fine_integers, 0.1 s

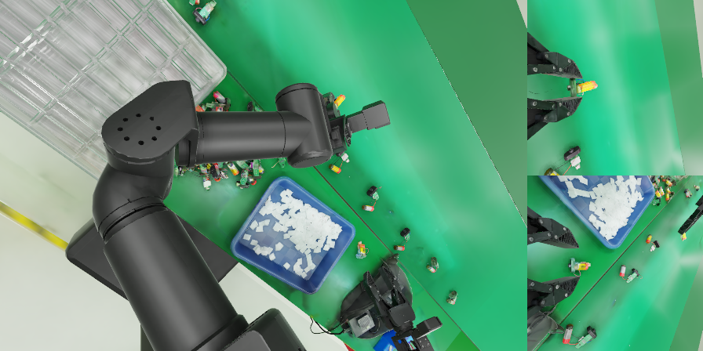R 306 -295 83, 37 53 -77, 82 -58 -1, 52. L 477 208 67, 63 -14 -77, -22 -98 0, 35. Camera 127 495 758, 13 -40 -91, 73 -58 36
30644,-29464,8288,-23847,-12348,-8630,5172,47723,20756,6680,28662,-3199,10402,3528

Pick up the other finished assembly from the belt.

30644,-29477,8287,-23848,-12356,-8615,5212,47907,20858,7553,28665,-3217,10460,0
